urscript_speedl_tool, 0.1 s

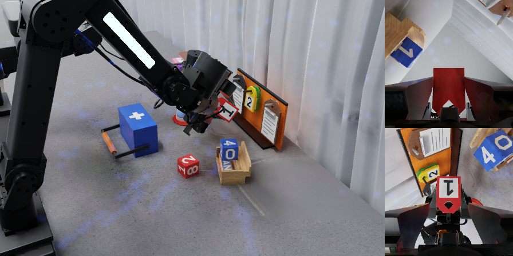R 62 447 824, 34 53 78, -57 77 -28, 60. L 90 480 863, 48 4 -88, 58 -77 28, 43. Camera 611, 0 53 85, 100 0 0

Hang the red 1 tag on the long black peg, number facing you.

speedl(in_tool([0.007, -0.003, 0.060, 0.00, 0.00, 0.00]), a=5) # right
rq_move(65) # right
speedl(in_tool([0.000, 0.000, 0.000, 0.00, 0.00, 0.00]), a=5) # left
rq_move(152) # left
